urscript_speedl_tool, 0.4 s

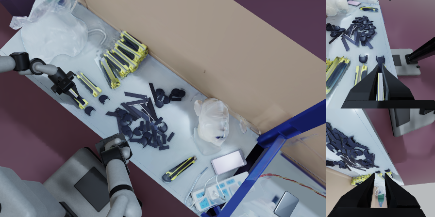R -184 1233 186, -15 92 35, -92 0 -38, 25. L -335 1287 370, 55 62 -56, -71 0 -70, 9. Camera 1368, 0 97 24, 100 0 0

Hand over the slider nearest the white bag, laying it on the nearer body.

speedl(in_tool([-0.004, -0.001, -0.001, 0.01, -0.02, -0.01]), a=5) # right
rq_move(182) # right
speedl(in_tool([-0.039, 0.006, -0.012, 0.00, 0.01, 0.01]), a=5) # left
rq_move(255) # left
